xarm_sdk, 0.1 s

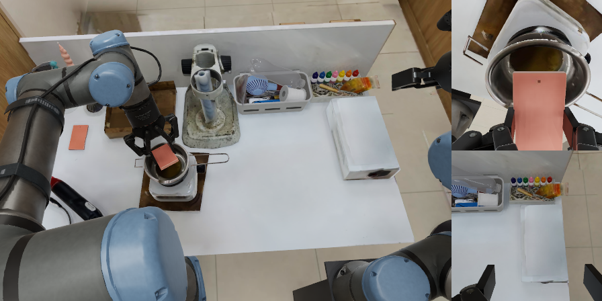R 369 -363 401, 45 1 -89, -1 -100 -2, 87. L 349 197 180, -44 -23 -87, 47 -88 0, 49. Camera -31 48 954, 44 -2 -90, -6 -100 -1
right.set_servo_cartesian([368.6, -362.5, 400.8, -179.0, -26.5, -0.7])
right.set_gripper_position(848)
left.set_servo_cartesian([349.1, 197.2, 180.4, -179.8, 29.4, 28.0])
left.set_gripper_position(474)

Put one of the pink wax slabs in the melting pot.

left.set_servo_cartesian([347.5, 196.9, 166.9, -179.7, 29.4, 27.9])
left.set_gripper_position(325)
